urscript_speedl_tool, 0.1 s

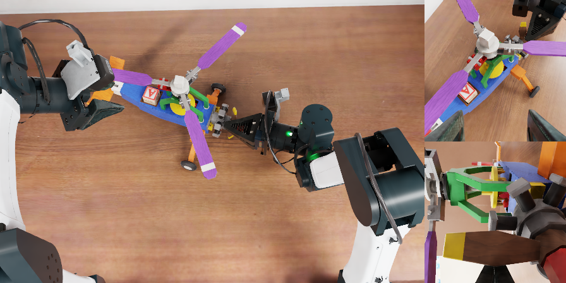R 34 789 338, -95 9 29, 10 100 0, 0. L -185 633 330, 69 65 33, 40 3 -91, 50. Camera 904, -1 93 36, 100 1 0

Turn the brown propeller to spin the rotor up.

speedl(in_tool([0.022, -0.001, -0.001, 0.03, -0.02, -0.01]), a=5) # right
rq_move(255) # right
speedl(in_tool([0.000, 0.000, 0.000, 0.00, 0.00, 0.00]), a=5) # left
rq_move(121) # left
